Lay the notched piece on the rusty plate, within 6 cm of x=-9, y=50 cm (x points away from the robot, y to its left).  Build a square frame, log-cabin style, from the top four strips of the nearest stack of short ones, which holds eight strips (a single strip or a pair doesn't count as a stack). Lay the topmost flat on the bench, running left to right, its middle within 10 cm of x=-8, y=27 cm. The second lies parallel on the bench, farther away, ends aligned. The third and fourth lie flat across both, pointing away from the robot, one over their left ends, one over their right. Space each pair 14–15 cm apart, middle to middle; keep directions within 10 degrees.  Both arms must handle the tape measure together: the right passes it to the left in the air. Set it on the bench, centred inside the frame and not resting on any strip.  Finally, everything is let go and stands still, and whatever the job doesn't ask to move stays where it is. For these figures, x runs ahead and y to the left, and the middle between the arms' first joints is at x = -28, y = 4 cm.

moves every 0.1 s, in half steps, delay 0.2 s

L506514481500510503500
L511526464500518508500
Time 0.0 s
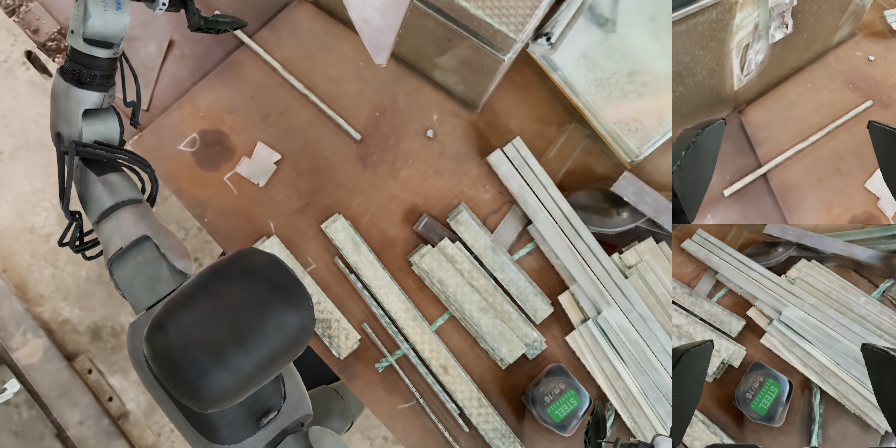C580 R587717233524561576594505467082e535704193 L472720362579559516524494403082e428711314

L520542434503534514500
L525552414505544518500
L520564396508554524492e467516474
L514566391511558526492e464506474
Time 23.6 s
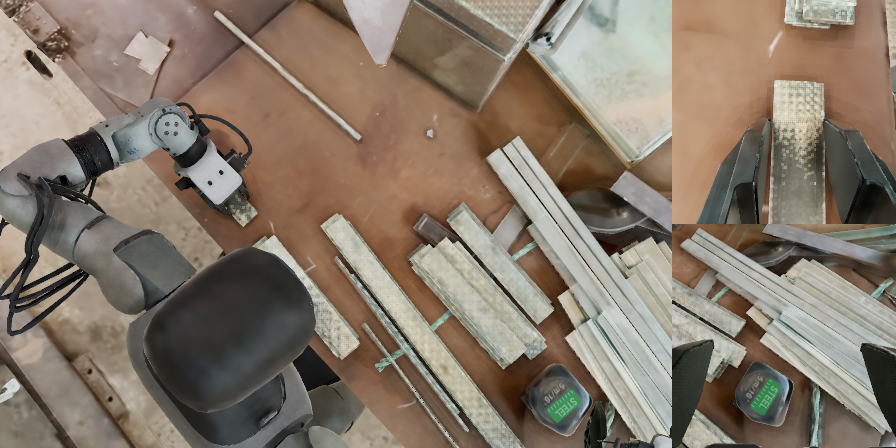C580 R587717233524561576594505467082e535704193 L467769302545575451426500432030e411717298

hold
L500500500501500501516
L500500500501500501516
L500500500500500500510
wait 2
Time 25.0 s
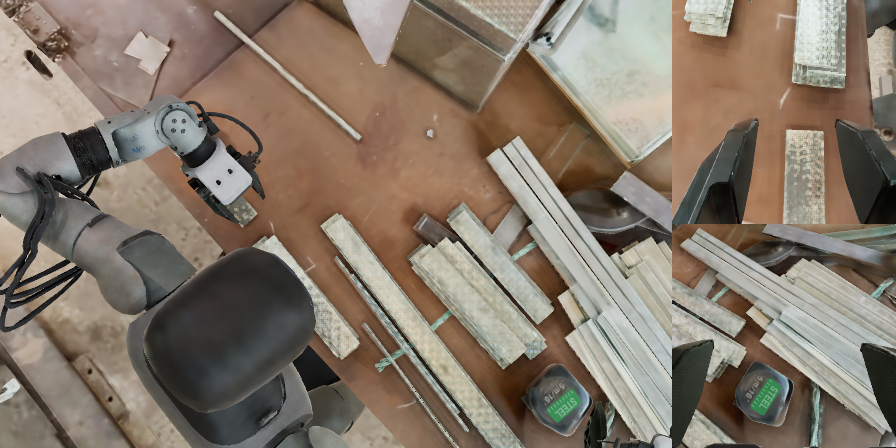C580 R587717233524561576594505467082e535704193 L478755298551569448428502431044e415713303

L619504425490480507500
L580524399495486523500
L543544368497498538500
L481552362509512544500
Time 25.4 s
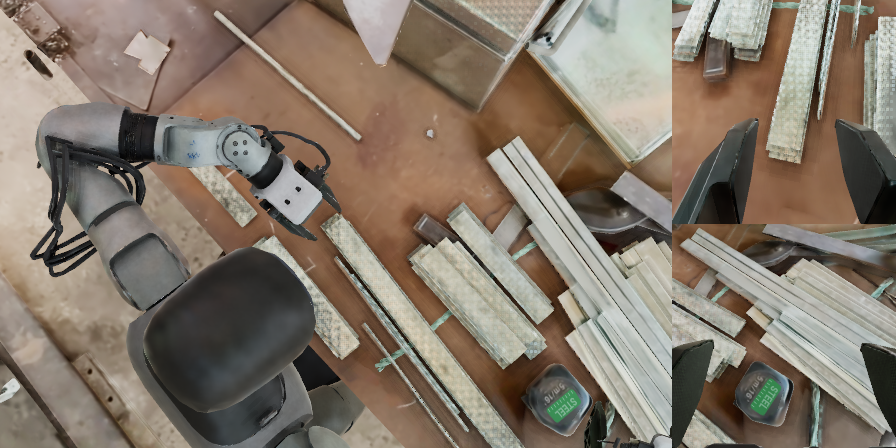C580 R587717233524561576594505467082e535704193 L506747287564561453435509425044e432715314

L441546369517520538500
L445546400518526528500
L470540418513532521500
L493542458509518514500e555504485
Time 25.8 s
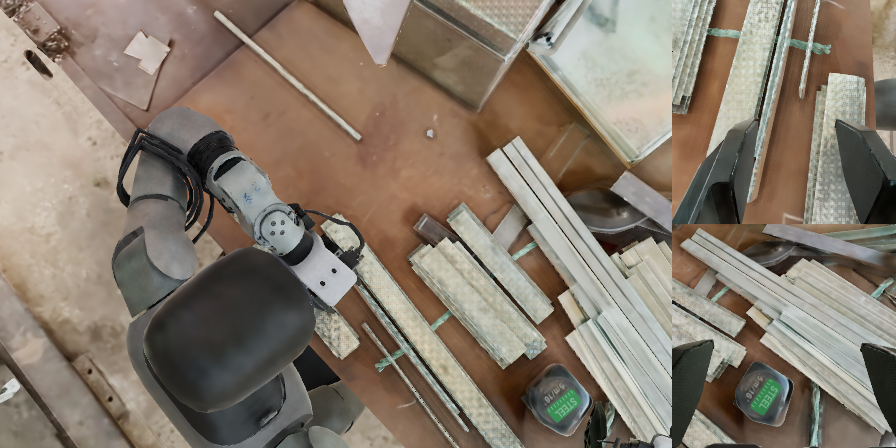C580 R587717233524561576594505467082e535704193 L503752263547573450427501432044e456727316

L497540483506508508500e518504492
L501530499
L503520497
L504514498
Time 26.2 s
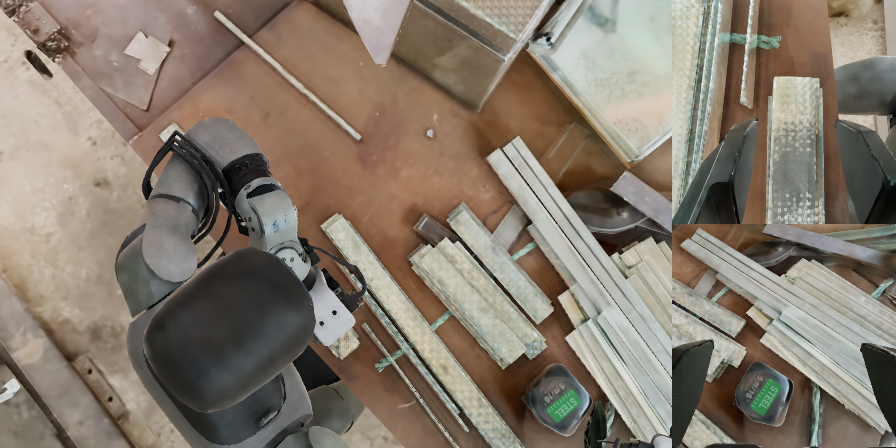C580 R587717233524561576594505467082e535704193 L502759257538577450422498437044e464729314

L503512497
L503510497
L503510497e500496503
L503504497e502492504
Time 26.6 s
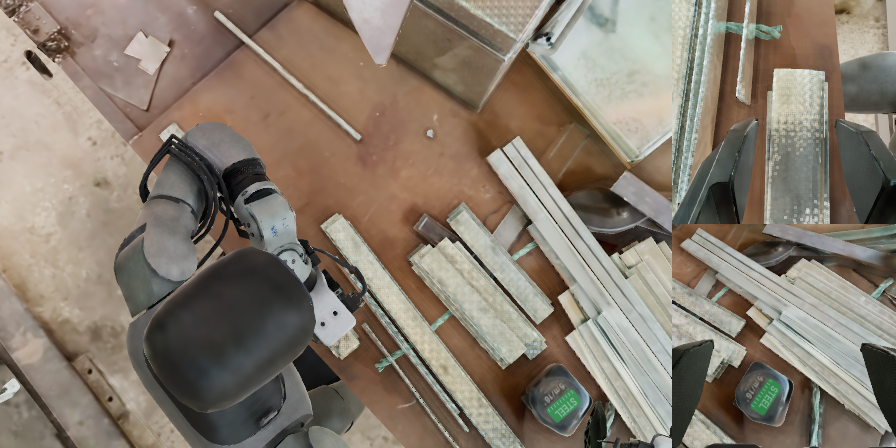C580 R587717233524561576594505467082e535704193 L502762257539578450422498437044e463730314

hold
hold
hold
hold
